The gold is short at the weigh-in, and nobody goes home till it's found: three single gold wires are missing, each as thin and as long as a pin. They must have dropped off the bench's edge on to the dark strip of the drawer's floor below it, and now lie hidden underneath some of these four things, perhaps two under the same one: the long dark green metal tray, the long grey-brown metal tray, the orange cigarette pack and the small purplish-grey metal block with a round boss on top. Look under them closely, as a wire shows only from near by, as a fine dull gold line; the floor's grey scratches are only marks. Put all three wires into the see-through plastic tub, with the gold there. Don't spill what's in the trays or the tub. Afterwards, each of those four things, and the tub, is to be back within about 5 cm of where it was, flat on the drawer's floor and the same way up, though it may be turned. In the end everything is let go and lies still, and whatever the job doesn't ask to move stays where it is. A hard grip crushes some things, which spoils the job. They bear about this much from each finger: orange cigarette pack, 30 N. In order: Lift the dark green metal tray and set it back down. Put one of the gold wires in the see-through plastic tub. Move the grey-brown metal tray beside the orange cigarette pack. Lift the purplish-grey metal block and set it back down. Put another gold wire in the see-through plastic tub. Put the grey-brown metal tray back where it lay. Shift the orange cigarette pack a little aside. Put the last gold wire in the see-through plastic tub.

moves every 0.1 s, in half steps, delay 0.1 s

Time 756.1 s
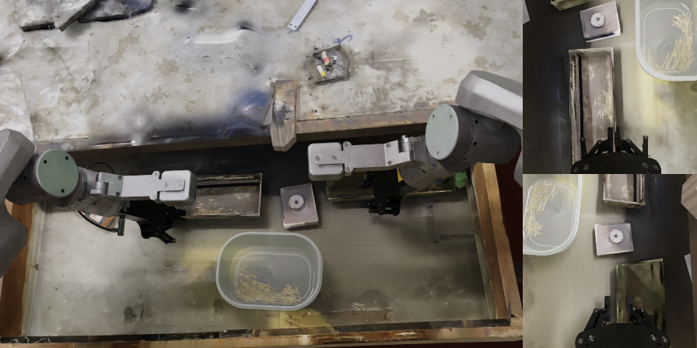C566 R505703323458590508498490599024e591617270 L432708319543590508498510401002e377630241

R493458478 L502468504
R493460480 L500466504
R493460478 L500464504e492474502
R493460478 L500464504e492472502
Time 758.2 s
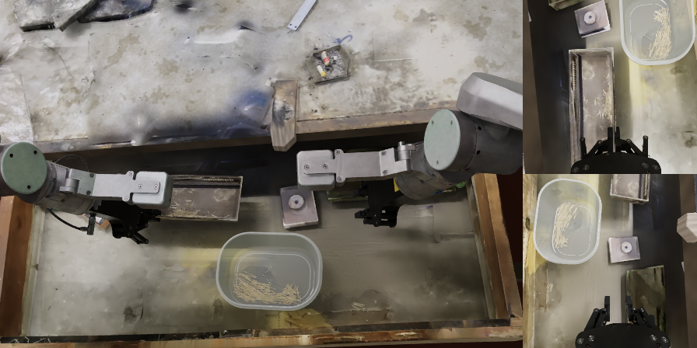C566 R503692316457590508498490599024e595613269 L423698315538592507492511401002e373617238

L426494457e482452455
L432496451500496500499e484460447
L442498447500494498499e485468443
L454502448500494494499e489478444
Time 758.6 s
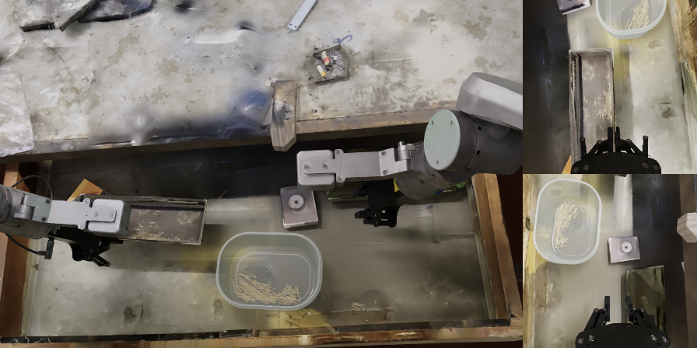C566 R503692316457590508498490599024e595613269 L409697306536593507492510401002e369608230

L468506451500494492499e494486450
L478508455500494492499e496492456
L488510460498494492499e496496466
L495504478500496494499e499502478
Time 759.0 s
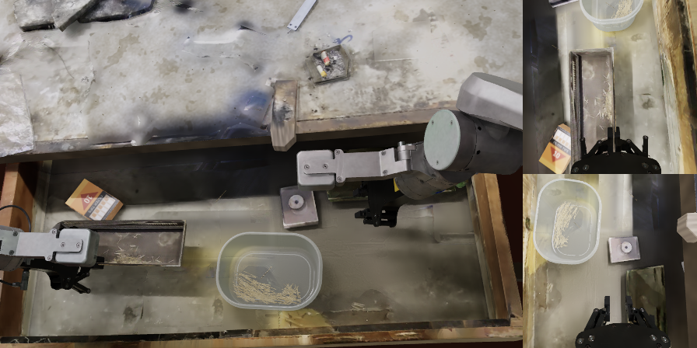C566 R503692316457590508498490599024e595613269 L404698297541591508497510401002e368605221

L500500494e500504490
hold
hold
hold
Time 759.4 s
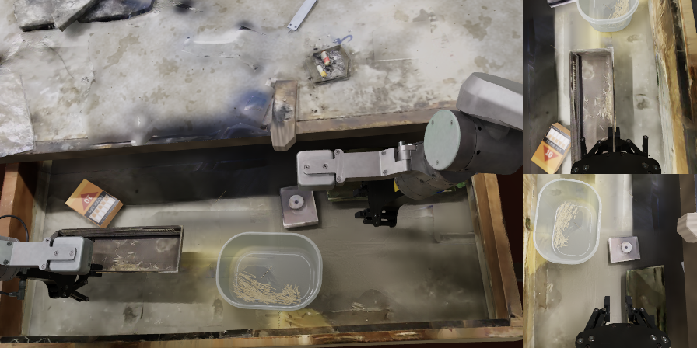C566 R503692316457590508498490599024e595614269 L403699295542590509498510401002e368605218

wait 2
R494504504e494502502
R478514511496496506500e480510511
R455526516491492512500e461520520
R441538517487492515500e445528527
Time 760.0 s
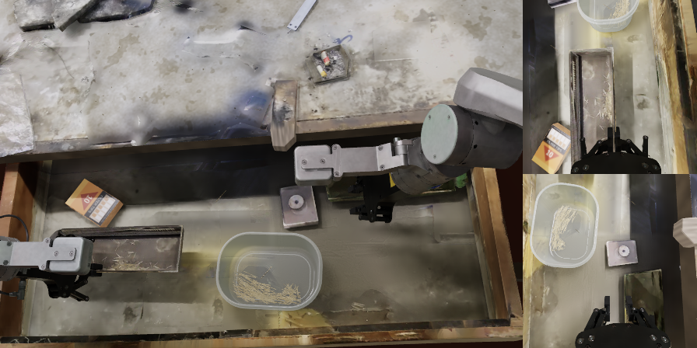C566 R500693318454589507497491600024e593615270 L403699295542590509498511401002e368605218

R431544515487490517500e433532527
R429544513489488517500e429534525
R436540511491490514500e433532519
R448532506493492512500e443526513
